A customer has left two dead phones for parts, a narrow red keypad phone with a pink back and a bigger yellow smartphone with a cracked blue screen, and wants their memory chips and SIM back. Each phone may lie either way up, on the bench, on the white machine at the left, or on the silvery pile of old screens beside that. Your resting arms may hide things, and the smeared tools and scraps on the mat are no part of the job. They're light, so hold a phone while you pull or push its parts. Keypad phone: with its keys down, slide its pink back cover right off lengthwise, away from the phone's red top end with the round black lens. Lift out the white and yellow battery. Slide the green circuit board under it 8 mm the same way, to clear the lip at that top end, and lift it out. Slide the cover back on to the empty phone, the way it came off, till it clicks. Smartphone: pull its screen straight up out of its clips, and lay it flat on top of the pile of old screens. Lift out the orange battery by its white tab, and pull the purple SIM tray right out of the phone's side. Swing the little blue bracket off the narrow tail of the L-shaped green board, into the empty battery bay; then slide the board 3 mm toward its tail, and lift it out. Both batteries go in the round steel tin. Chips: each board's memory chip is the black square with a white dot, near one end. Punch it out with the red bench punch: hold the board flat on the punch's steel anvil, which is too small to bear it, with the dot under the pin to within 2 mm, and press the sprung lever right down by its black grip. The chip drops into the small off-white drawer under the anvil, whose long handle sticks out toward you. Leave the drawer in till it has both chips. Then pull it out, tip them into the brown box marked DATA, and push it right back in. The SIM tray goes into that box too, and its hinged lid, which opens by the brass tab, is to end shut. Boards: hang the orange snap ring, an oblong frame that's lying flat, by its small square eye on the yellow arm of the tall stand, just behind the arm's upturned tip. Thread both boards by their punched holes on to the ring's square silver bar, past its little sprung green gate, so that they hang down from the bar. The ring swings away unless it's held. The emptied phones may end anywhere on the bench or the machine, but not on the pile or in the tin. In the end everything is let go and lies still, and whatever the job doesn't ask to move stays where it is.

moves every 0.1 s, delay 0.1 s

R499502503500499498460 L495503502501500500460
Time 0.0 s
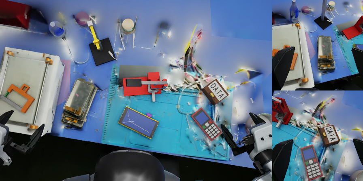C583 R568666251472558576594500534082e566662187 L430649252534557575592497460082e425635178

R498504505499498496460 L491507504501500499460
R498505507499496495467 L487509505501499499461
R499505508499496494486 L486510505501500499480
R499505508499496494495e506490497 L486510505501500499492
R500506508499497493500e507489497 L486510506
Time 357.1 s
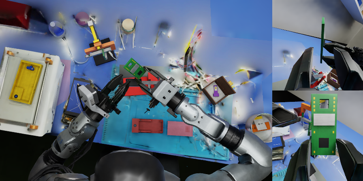C583 R500662284426515565563483576033e573649227 L492657280566488575561450439028e432673211

L510502512498503498500
L509505510497503499500
L508504509497502499500
L508502509
L506503506
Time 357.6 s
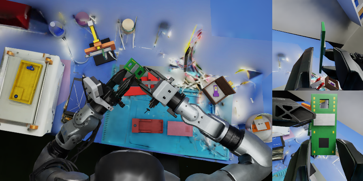C583 R500662284426515565563483576033e573649227 L496656284568487572557448437028e434675217

L505503506
L505502506
L506500507
L506501507
L505501505
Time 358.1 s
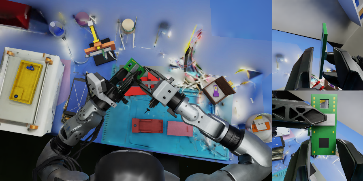C583 R500662284426515565563483576033e573649227 L498656286568487572557447437028e436675219

L503502503
L502502501
hold
hold
hold
L501500501500500500472
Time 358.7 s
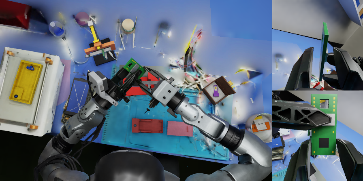C583 R500662284426515565563483576033e573649227 L498656287568488572557447438028e436676220

L500500501500500500472
L500500501500500500484
L501499500500501500494
L501500500500501500494
L501500500500501500494
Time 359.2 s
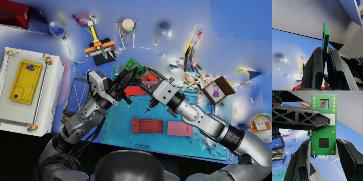C583 R500662284426515565563483576033e573649227 L498657287568488573557447438007e436676220

hold
hold
hold
hold
R500500500500499500514
R500500500500499500513
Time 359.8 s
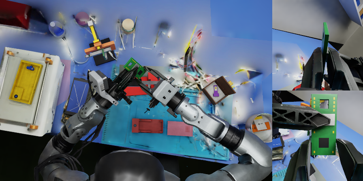C583 R500662284426515565563483576035e573649227 L499657287568488572557447437007e436676221

R500500500500500500510
R501500502
R501500502
hold
hold
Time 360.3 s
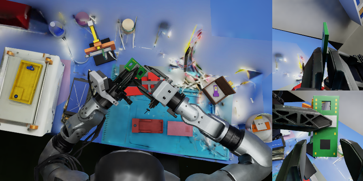C583 R500662283425515564562483576045e573649226 L499657287569488572557447437007e436676221

hold
hold
R505499497
R510497494
R513495491
R513492490
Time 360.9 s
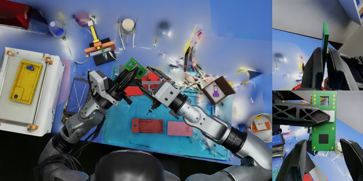C583 R503662282426516565563483576045e574647225 L499657287568488572557447437007e436676221

R511493491
R508490499502499501500
R505487505
R506487510502499501500
R508487513
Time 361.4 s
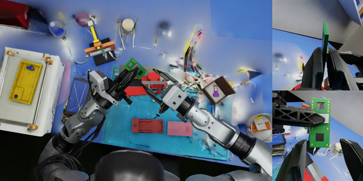C583 R506659280425515564562482576045e576643221 L499657287568488572557447437007e436676221

R508487513501500500500
R508487513502500500500
R509488513
R507492510
R503494512500500500500 L494502500500498501494
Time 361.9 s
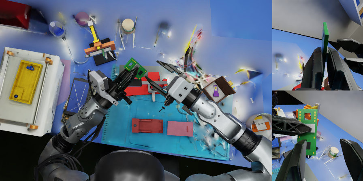C583 R508653285424513564561481577045e576641223 L499657287568488572557447437007e436675220

R499497514 L488504500500496502494
R498498517499499500500 L484505500500495503494
R498502516 L484503500501495504494
R499502517497499500500 L484503500501495504494
R498501517 L483504500501495504494
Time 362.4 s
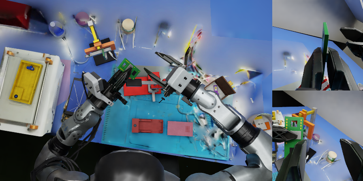C583 R506651291422513561559481579045e574643228 L493659287564492576563449441007e434674217

R498501517 L483504501500495503494
R499501514498500500500 L486503500501496503494
R497504513497499499492 L487503500501496503494
R494506512497499498492 L486504500501496503494
R491508511496499498494 L484505500500495504494
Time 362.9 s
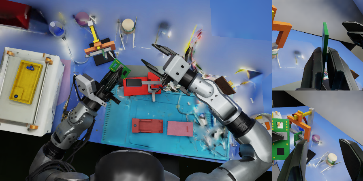C583 R503652296420515559557484581038e571645233 L486662288559495580569452446007e431673214

R491509511496499498500 L484505500500495504494
R491510512496499498500e488508512 L484505500501495504494
R491509512497499498500e487508512 L484504500501495504494
R491508512497499497500 L484505500501495504494
R495502511 L487504500501496503494
